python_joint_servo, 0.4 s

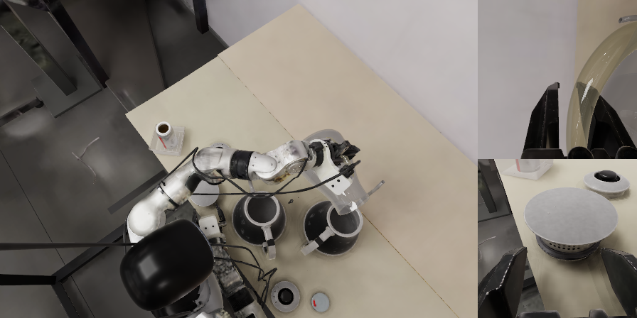R joints -29 -24 75 -22 27 18 -16, 140 132 31, 32 89 -32, 94 -34 0, 60. L joints -108 27 -56 34 6 36 -44, 467 -20 316, 85 -32 -41, -44 -3 -90, 12. Camera 102 -88 996, 21 29 -94, 81 -59 0
right.servo_j([-0.513, -0.411, 1.309, -0.384, 0.468, 0.318, -0.287])
right.gripper.move(0.060)
left.servo_j([-1.893, 0.471, -0.979, 0.601, 0.109, 0.631, -0.766])
left.gripper.move(0.012)

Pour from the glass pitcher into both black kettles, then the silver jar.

left.servo_j([-1.893, 0.467, -0.979, 0.610, 0.110, 0.630, -0.759])
left.gripper.move(0.000)
